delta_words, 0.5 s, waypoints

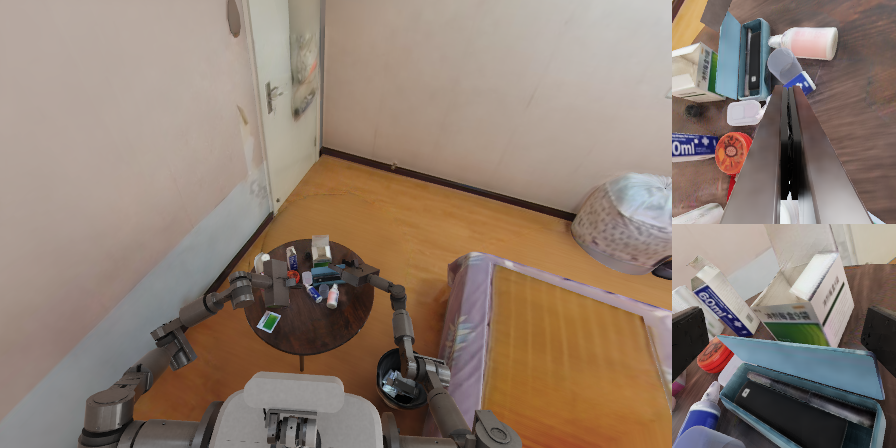R 48 1190 886, -75 27 61, 65 48 59, 91. L -112 1111 711, 54 75 38, 14 37 -92, 0. Camera 1858, 2 72 69, 100 -3 0

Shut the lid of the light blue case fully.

R right 1 up 2 near 24 tipnear 9 ccw 1 tipright 3 open 1 L up 1 away 1 tipaway 0
